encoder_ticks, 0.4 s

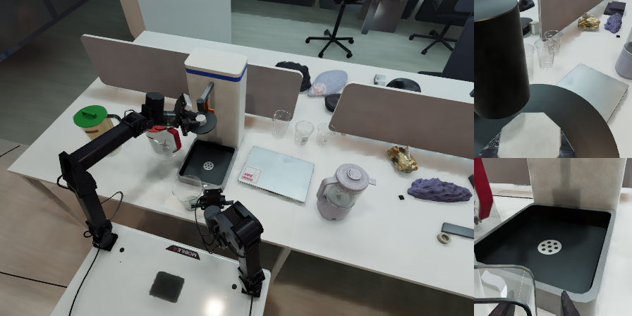R joints 52 101 19 75 28 7, 295 -46 98, 90 41 -14, 40 -91 -10, 36. L joints -21 100 99 -20 34 14, 453 35 337, 52 -79 -32, -83 -55 1, 38. Camera -210 -290 1056, 58 15 -80, 27 -96 1
2638,3196,2265,2900,2369,2132,36,1807,3180,3174,1816,2431,2203,38

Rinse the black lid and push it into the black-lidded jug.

2638,3196,2265,2900,2369,2132,36,1816,3215,3224,1810,2435,2206,0
